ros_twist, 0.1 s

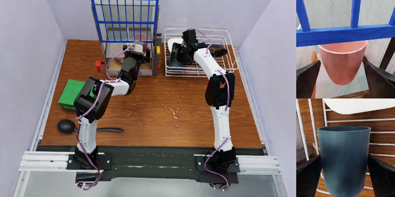R 568 -131 70, 55 20 -81, -2 -97 -26, 78. L 539 86 205, 97 -16 19, -17 -99 0, 79. Camera -168 68 934, 49 -3 -87, 1 -100 5

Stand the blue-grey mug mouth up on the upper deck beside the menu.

right_twist: {linear: {x: 0.036, y: -0.030, z: 0.130}, angular: {x: -0.45, y: -0.32, z: -0.04}}
right_gripper: {position: 0.037}
left_twist: {linear: {x: -0.154, y: 0.008, z: -0.002}, angular: {x: -0.13, y: 0.04, z: -0.15}}
left_gripper: {position: 0.079}
